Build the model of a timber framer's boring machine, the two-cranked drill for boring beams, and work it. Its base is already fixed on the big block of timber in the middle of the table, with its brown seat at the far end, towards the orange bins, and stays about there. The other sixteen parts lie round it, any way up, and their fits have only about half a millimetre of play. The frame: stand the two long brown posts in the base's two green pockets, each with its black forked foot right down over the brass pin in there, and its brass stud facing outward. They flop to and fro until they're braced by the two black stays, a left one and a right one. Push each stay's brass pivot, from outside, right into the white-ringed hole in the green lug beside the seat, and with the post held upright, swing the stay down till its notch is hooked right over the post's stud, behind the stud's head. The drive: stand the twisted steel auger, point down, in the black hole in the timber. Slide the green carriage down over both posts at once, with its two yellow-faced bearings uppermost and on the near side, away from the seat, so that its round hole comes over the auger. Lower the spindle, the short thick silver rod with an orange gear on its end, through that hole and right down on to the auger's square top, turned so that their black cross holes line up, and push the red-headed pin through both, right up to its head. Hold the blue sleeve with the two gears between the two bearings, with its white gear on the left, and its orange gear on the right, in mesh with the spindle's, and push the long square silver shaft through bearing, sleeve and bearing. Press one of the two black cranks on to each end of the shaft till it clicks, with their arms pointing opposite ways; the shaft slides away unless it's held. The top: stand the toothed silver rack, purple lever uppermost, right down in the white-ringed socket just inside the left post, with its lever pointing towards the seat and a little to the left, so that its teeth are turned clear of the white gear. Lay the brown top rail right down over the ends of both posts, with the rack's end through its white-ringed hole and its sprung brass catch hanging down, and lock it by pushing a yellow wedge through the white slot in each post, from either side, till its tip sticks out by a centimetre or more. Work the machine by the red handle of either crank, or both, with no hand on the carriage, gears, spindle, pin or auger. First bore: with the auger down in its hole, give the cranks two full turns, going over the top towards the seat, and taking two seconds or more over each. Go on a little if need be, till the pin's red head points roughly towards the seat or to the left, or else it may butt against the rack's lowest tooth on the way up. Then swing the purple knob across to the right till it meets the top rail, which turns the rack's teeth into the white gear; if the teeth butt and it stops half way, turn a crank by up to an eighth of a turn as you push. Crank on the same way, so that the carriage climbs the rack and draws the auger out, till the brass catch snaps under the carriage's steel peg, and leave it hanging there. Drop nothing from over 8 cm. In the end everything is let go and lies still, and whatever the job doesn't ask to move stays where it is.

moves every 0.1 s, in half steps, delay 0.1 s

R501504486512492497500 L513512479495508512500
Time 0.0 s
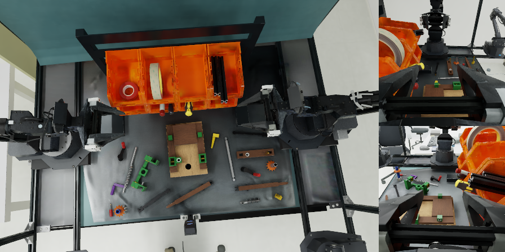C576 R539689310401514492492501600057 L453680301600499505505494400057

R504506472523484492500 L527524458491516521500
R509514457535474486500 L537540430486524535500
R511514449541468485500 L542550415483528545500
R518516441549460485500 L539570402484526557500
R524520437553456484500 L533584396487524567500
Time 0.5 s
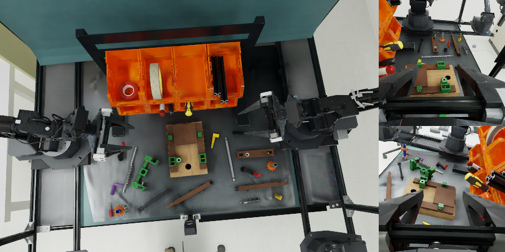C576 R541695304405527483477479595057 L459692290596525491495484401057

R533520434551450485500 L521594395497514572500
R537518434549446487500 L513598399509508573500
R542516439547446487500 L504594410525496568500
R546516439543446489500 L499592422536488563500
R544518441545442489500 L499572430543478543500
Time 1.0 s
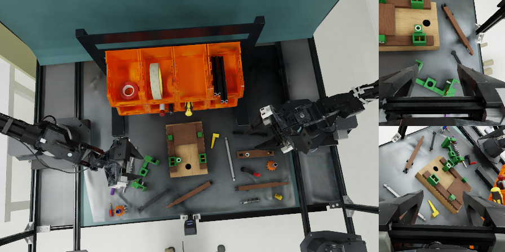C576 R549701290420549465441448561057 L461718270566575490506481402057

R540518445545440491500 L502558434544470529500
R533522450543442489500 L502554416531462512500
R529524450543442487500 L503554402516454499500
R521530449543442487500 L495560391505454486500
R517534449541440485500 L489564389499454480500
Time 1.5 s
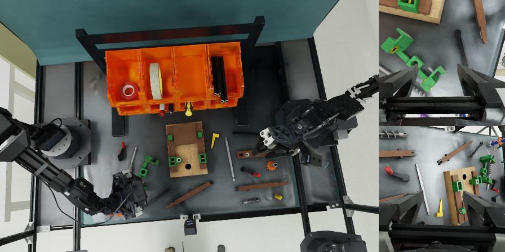C576 R557709279444570456420440505057 L460736253547585525539506408057

R515538453541440485500 L499562420499468480500
R515538453539440485500 L511558451499482484500
R519538453535436484500 L517526479499492488500
R521540455533434482500 L513498489499498492500
R523540457529434480500 L511480491496500494500
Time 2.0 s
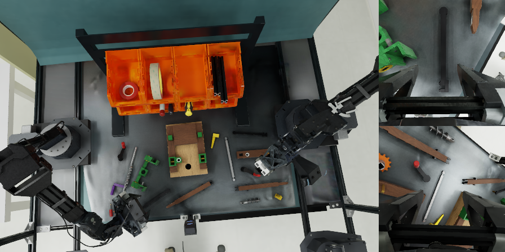C576 R561720270474589463426457448057 L459751241548580536557502418057

R527542458527434480500 L509476493496502494500
R533542460526432478500 L509478493496502494500
R535542462524432478500 L507478492498500494500
R536542464520432475500 L506478494
R538544467518432475500 L504480494
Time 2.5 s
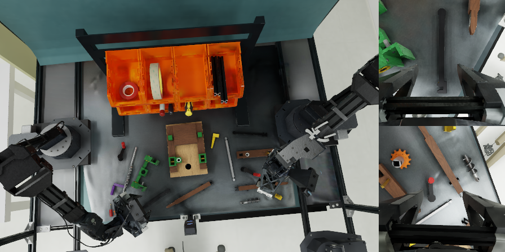C576 R567731262505598479461483409057 L460751241548580536558502418057

R540542471516434473500 L502486494
R542540473514434471500 L500490496
R541548481510450477500 L500494498
R541556491505466482500 L500496496
R528536496503484490500
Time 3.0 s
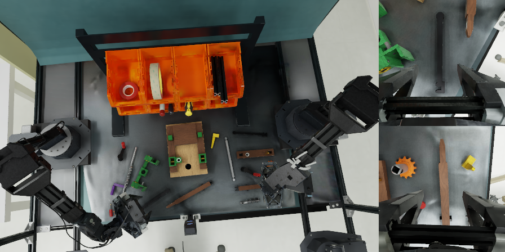C576 R575744257529596499505497400057 L460749240550579535558500418057

R518514499500494494500
R512500503
R508496503
R510496505
R510496505
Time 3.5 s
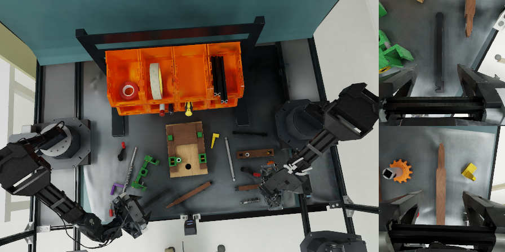C576 R577747256531595501510498401057 L460749240550579535558500418057

R508496503
R504494500
R502494500
R500494500
hold
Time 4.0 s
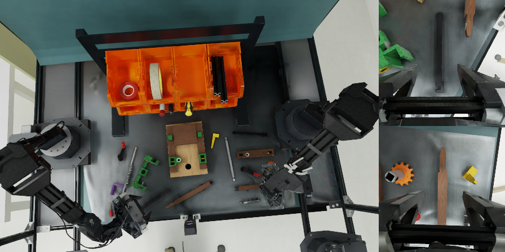C576 R578747257532595501510498401057 L460749240550579535558500418057

hold
hold
hold
R508518503502500502474 L511518515500500502467
R516534507504500504474 L522536528500500502467
R520546507504500504485 L526548532502500502479
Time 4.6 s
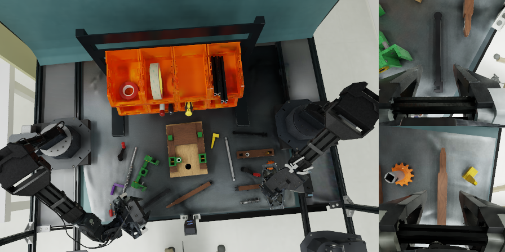C576 R579748257531595501511498401039 L461749239551580533557499418036

R518550507 L526556538504498504495
R514544507 L516550529
R512538505 L512542525
R508528505 L506534522
R508522505 L503530520
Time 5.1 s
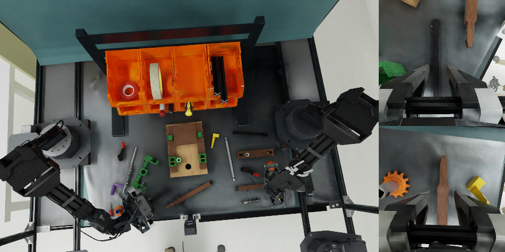C576 R582756257530596502511498401031 L466755243551580533556498418024

R504514504 L499522510504500502500
R504510504 L498516502
R502508504 L496516502
R502508504 L498514504
R502508504 L496516504
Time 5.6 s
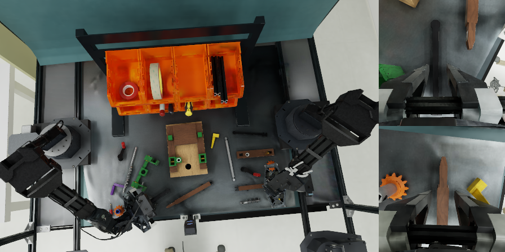C576 R582757258530596501510498401031 L467756243551580533557498418024

R502508504 L496514504
R502508504 L496514504
R500506504 L498510504
R500506504 L498506502
R500506504
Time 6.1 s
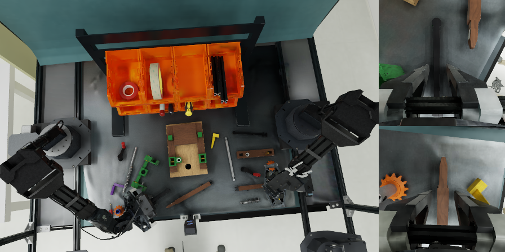C576 R582757258530595502510498401031 L466758243550580534557499418024

R500506504
R500506504
R500506504502500500469 L500502500498502500476
R500506504502500500469 L500500500498502500476
R502504504502500498483 L500500502500500500489
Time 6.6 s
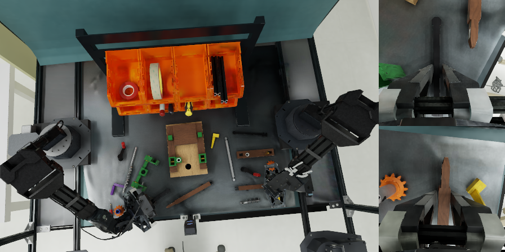C576 R582757257530595501510498401016 L466758243550580533556499417009

R500506504502500498485 L500500504500500500493
R500504504502500500485 L498502504500500500493
R500504504502500500485 L498502504500500500493
R500504504
R500504504
R500504504
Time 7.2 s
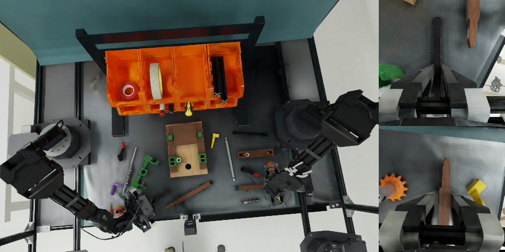C576 R582757257530595501510498401015 L467758243550580533556499417008

R500504502
R500504502
R500504504
R500504502
R500504502
R496468496498500502490 L502468498498500498493
R491432489494502506490 L504434496
R469416488483520517490 L505410512503498492493
R447420484474538528490 L504402528507494488493
R429424487466552536490 L503396546515486481493
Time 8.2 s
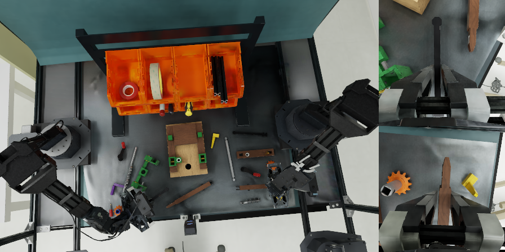C576 R581748257525597496505494400015 L466749245551579535557500418008

R422426491459558539490 L502390560520482477493
R420420493455560539490 L502388562520480475493
R420416497453562539490 L500388560520480473493
R416418494452564535490 L496402552518482475493
R410422492452566531490 L493412544516486477493
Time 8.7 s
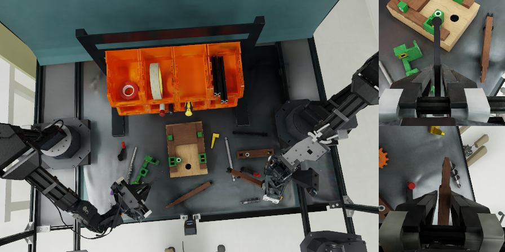C576 R565732256489592463469461413015 L465728259555564553569501427008

R399434487452568523490 L496444524509492487493
R391442481453568517490 L500470506505498492493
R383454482451570511490 L504486496
R379462480449570509490 L504490494
R371458485447570508490 L504490494
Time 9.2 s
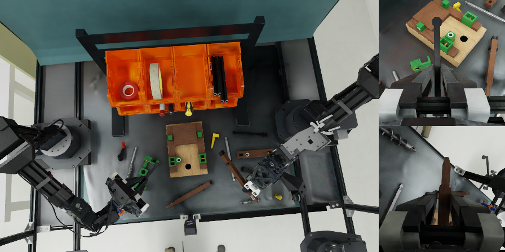C576 R545721253455574449441433455015 L464720264556558560573500431008

R368454489445568510490 L505490492
R368450497441566512490 L502492494
R367446505439564512490 L504492494
R371444515435562514490 L504494496
R376444524435558518490 L504496496
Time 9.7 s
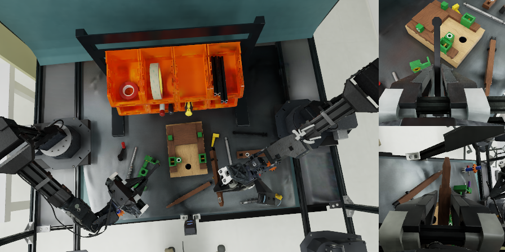C576 R520716253428551453435426518015 L464719263557557560572500431008

R382442532432554521490
R387440538430552523490
R393438547428550525490
R400436551428546529490
R410436562428542533490
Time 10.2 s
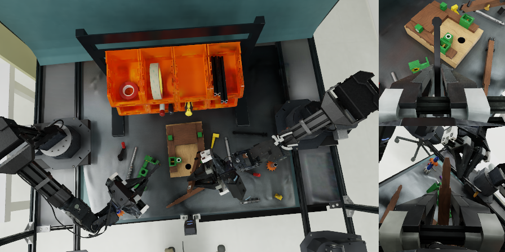C576 R498709260408522467461445573015 L464719263557557559572500431008

R417436569427538535490
R431438572427532539490
R441440574429528541490
R458472559447520537490
R471502542464514530490
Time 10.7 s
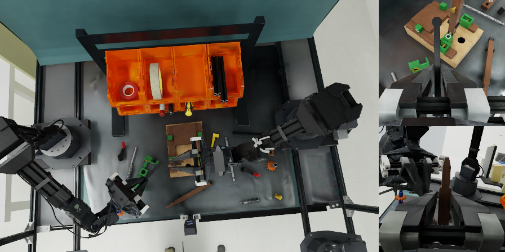C576 R484703275401490489490487599015 L464719263557557559572500431008

R484504523481508521490
R491496511491504511490
R496494506
R494496506
R494496506
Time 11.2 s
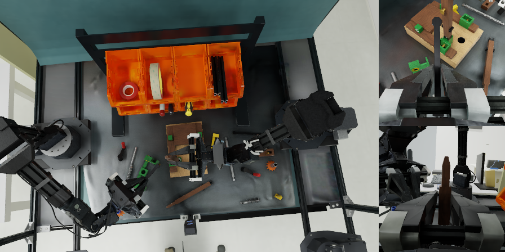C576 R482703278402478495495497600015 L464719263557557559572500431008

R496494506
R496496506
R496496506
R493492508495500508490
R493492508495498514490
R491488509493498520490
R491488509493498522490
R491488507495498516490
R493488508497500508490
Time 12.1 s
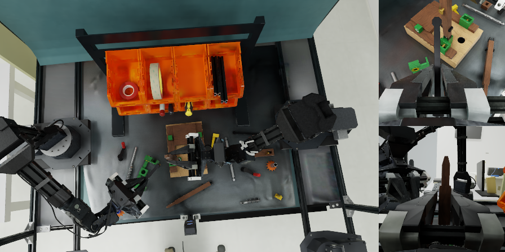C576 R481703279405470494494500600015 L464719263557557559572500431008

R494488506
R493488508
R493488508
R496488506
R496488506
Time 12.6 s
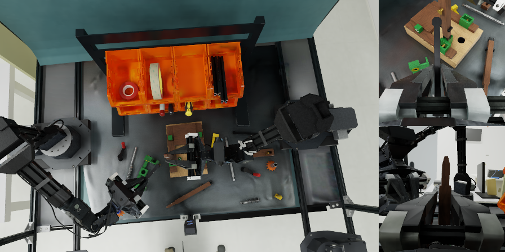C576 R481703279405469494494500600015 L464719263557557559572500431008

R498490500
R500490498
R502492496
R502494498
R502494498
R500494498
R502494498
R502494498
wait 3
R500496500
hold
R502496500499500508490
R502498498499500514490
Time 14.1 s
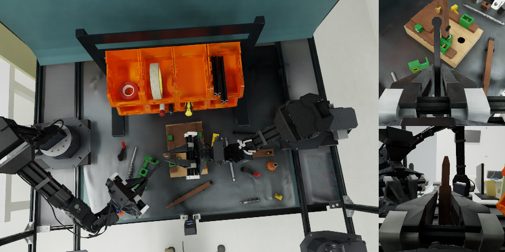C576 R481702280406467495494500600015 L464719263557557559572499431008

R500502496499500516490
R501514492499500514490
R498518496499500508490
R498518496
R496520496
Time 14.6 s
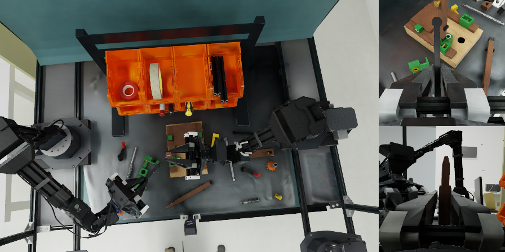C576 R481699280410456496495502600015 L464719263557557559572499431008

R496522496
R496520496
R498520498
R498516498
R498510498
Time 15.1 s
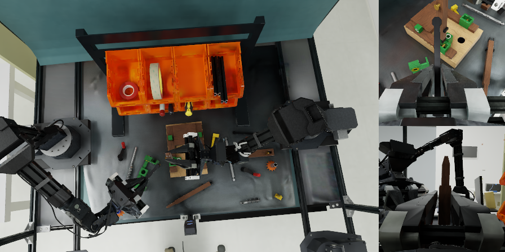C576 R481701279410456496495501600015 L464719263557557559572499431008

R500506498
hold
hold
R500506496
R498510494502500498490
R500510496
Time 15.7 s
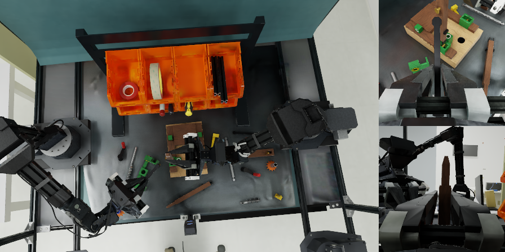C576 R481702279410457496495501600015 L464719263557557559572499431008

R500508498
R500506500
R500504500
hold
R500504500
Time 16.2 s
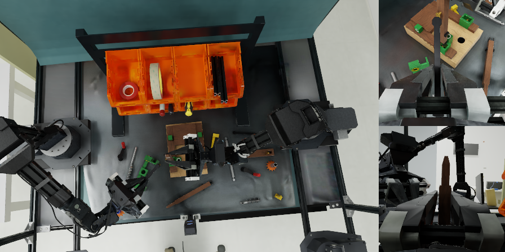C576 R481704279410458495494501600015 L464719263557557559572499431008

R500504500
hold
R500502500
R500502498
R500504500
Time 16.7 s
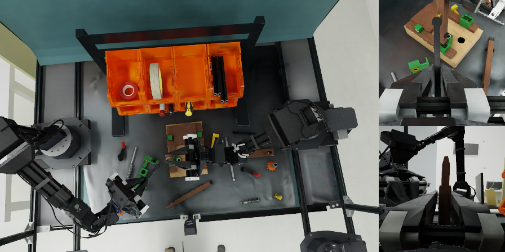C576 R481705279410458495495500600015 L464719263557557559572499431008

R500504500
hold
hold
hold
hold
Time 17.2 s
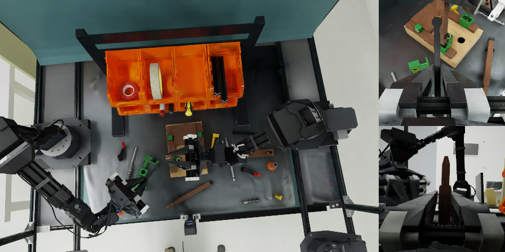C576 R481706279410457495495500600015 L464719263557557559572499431008

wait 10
R500506500
R500512500
R500516500
R500518500
R500518500
R500518500
R500518500
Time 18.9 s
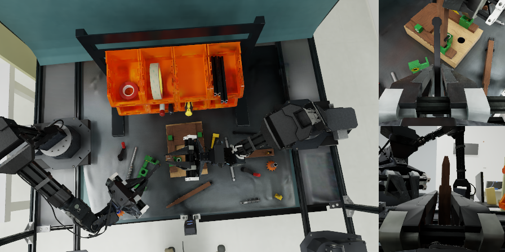C576 R481709279410457495495500600015 L464719263557557559572499431008

R500518500
R500512500
R500508500
R500510500
R500510498
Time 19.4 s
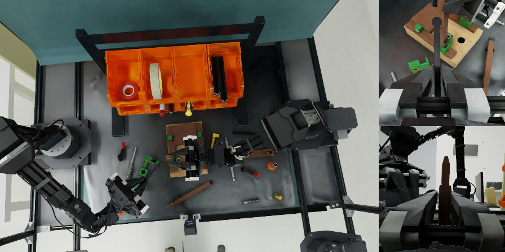C576 R481710279410456495495500600015 L464719263557557559572499431008

R500508500
R500500500500500500490
R500500500
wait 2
L489518509487496509493
L481536521475492516493
L464552522458488523493
L453560519446486526493
L444560504434484526493
L438558494426480521493
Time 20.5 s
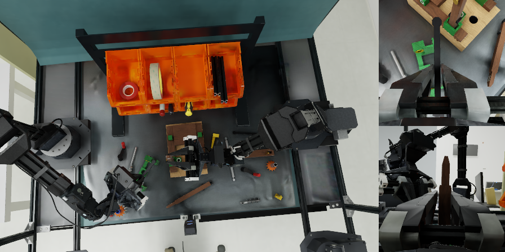C576 R481710279410456496495500600015 L458728265544578544577492437008

L443544482423476515493
L450532475421474511493
L464514471422470503493
L476502470422464495493
L492486477427460489493
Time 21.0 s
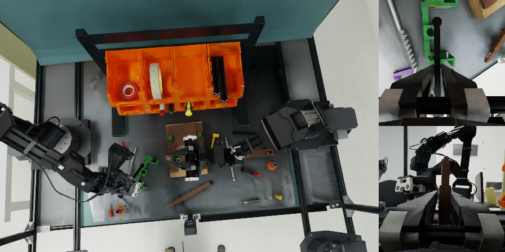C576 R481710279410456496495501600015 L448735261534594500588468466008

L499478484429458485493
L512468501433452479493
L521460511436448476493
L526458532442444474493
L529456548444442472493
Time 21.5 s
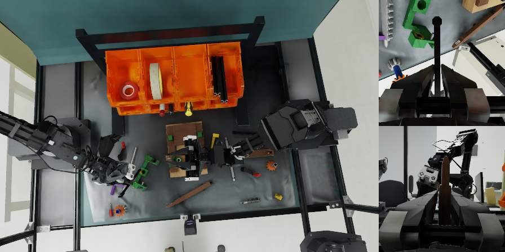C576 R481710279410456496495501600015 L450729259554578469584450519008

L527458570450438471493
L526458586454432471493
L525468598460428471493
L525478604464426473493
L540504585475430480493
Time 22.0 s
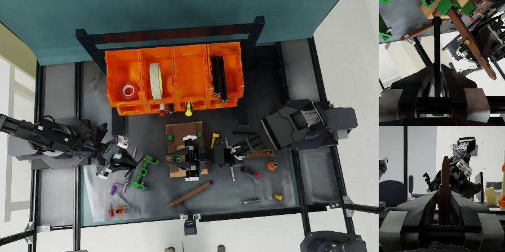C576 R481710279410456496495501600015 L456718275583551479549449571008

L552526562483436487493
L551552542496442496493
L550558531506446498493
L536560529516448499493
L522562532524448500493
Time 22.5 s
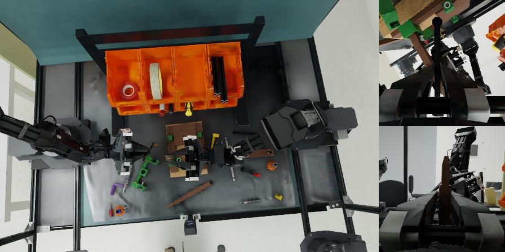C576 R481710279410456496495501600015 L466725287589543516508451587008

L532548526522462499493
L549532523518474499493
L537518517510486499493
L517510513506492500493
L503504508
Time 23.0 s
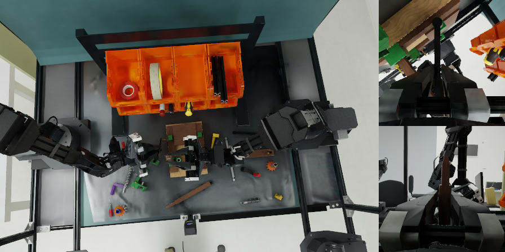C576 R481710279410456496495501600015 L473733290584539539490441580008

L501504508
L500504506
L500504506
L500502506
hold
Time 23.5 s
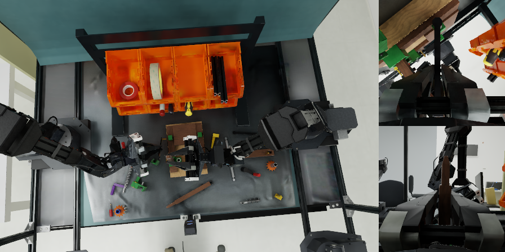C576 R481710278410456496495501600015 L474733291583539540490440579008

hold
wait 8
L504500500498498500493
L508502501496496502493
L510500503
L508500501
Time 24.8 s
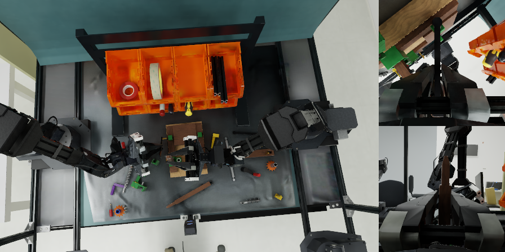C576 R481710278410456496495501600015 L475733291582539541488440579008

L506498500
L504500500
L504502500
L504502498
L506500498
